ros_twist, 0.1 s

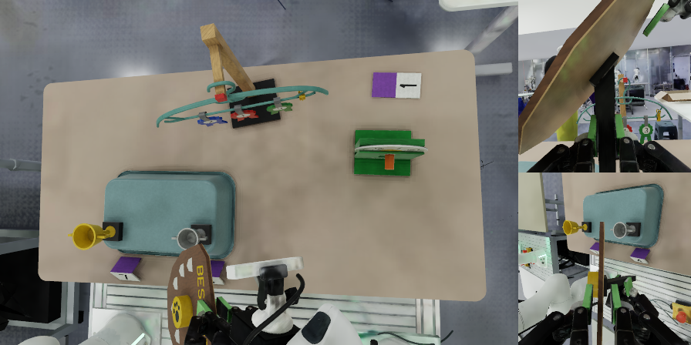R 303 -62 415, 15 67 -73, -1 -74 -67, 23. L 257 -10 286, 94 12 31, 13 -99 -3, 21. Camera 467 -210 860, 5 19 -98, 1 -98 -19

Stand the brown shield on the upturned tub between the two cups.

right_twist: {linear: {x: 0.004, y: -0.002, z: -0.001}, angular: {x: 0.00, y: 0.00, z: 0.00}}
right_gripper: {position: 0.000}
left_twist: {linear: {x: 0.000, y: 0.000, z: 0.000}, angular: {x: 0.00, y: 0.00, z: 0.00}}
left_gripper: {position: 0.000}
